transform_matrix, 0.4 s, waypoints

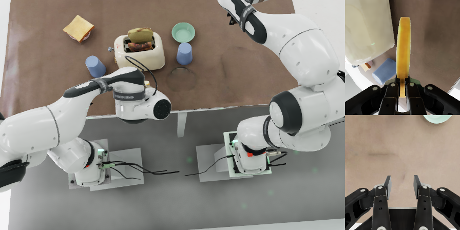R 467 -305 270, 0 0 -100, 100 7 0, 40. L 250 130 135, 56 38 -73, -79 0 -61, 9. Camera -178 -26 1145, 27 -1 -96, -7 -100 -1
right matrix: -0.075 0.997 -0.002 0.467 0.997 0.075 0.003 -0.305 0.004 -0.002 -1.000 0.270; gripper: 0.040
left matrix: 0.229 -0.795 0.562 0.250 -0.924 0.004 0.381 0.130 -0.305 -0.607 -0.734 0.135; gripper: 0.009

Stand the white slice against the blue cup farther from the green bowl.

right matrix: -0.075 0.997 -0.002 0.467 0.997 0.075 0.004 -0.305 0.004 -0.002 -1.000 0.270
left matrix: 0.077 -0.991 0.106 0.309 -0.931 -0.033 0.364 0.251 -0.357 -0.127 -0.926 0.139
